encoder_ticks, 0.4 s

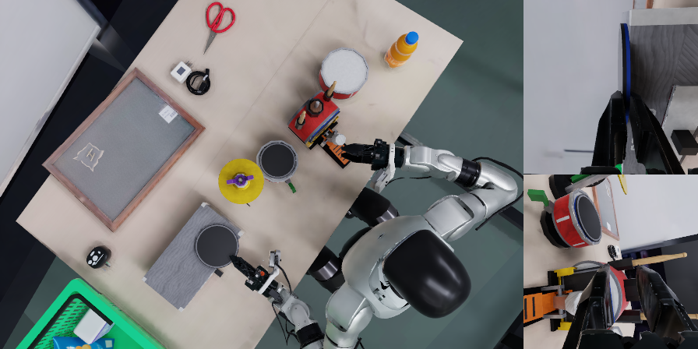R joints 22 -57 0 -44 -21 -9 13, 239 -105 171, 74 64 -20, 33 -10 94, 26. L joints 38 45 -10 -25 48 24 29, 225 278 93, 98 18 0, 0 0 -100, 6. Camera 257 149 1194, 7 -6 -100, -66 -75 0
2304,1399,2050,1549,1807,1951,2193,26,2484,2555,1940,1759,2592,2325,2384,6

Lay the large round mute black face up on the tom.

2081,1500,2208,1612,1402,1882,2106,26,2481,2555,1940,1764,2590,2322,2388,0
